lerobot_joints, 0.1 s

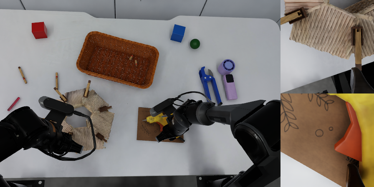R joints 31 105 -35 -8 25 7, 201 -178 20, 0 0 -100, 52 -86 0, 29. L joints -46 66 -39 5 60 -27, 135 178 184, 8 -2 -100, -33 -94 -1, 22. Camera 3 7 862, 38 -8 -92, -2 -100 7
{"right_j1.pos": 30.8, "right_j2.pos": 105.4, "right_j3.pos": -34.8, "right_j4.pos": -7.6, "right_j5.pos": 24.6, "right_j6.pos": 6.7, "right_grip.pos": 29, "left_j1.pos": -46.0, "left_j2.pos": 65.8, "left_j3.pos": -38.7, "left_j4.pos": 5.3, "left_j5.pos": 60.3, "left_j6.pos": -26.6, "left_grip.pos": 22}

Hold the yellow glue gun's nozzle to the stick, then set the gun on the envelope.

{"right_j1.pos": 30.6, "right_j2.pos": 105.4, "right_j3.pos": -35.0, "right_j4.pos": -6.8, "right_j5.pos": 25.3, "right_j6.pos": 5.9, "right_grip.pos": 50, "left_j1.pos": -45.0, "left_j2.pos": 64.0, "left_j3.pos": -38.9, "left_j4.pos": 5.2, "left_j5.pos": 59.9, "left_j6.pos": -26.5, "left_grip.pos": 22}
